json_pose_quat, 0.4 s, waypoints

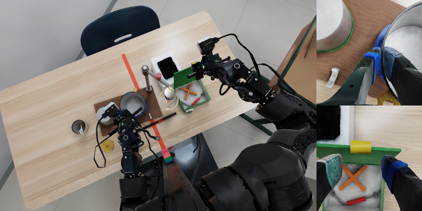R 337 -257 192, 57 1 -82, 4 -100 1, 38. L 307 97 92, 64 5 -76, 25 -96 14, 3. Camera 144 1 770, 18 -8 -98, -41 -91 0
{"right": {"position": [0.337, -0.257, 0.192], "rotation": [0.000, 0.954, 0.018, 0.298], "gripper": 0.038}, "left": {"position": [0.307, 0.097, 0.092], "rotation": [0.024, 0.928, 0.144, 0.344], "gripper": 0.003}}

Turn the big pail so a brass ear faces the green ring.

{"right": {"position": [0.309, -0.254, 0.175], "rotation": [-0.033, 0.954, 0.145, 0.261], "gripper": 0.020}, "left": {"position": [0.308, 0.098, 0.094], "rotation": [0.024, 0.926, 0.145, 0.347], "gripper": 0.000}}
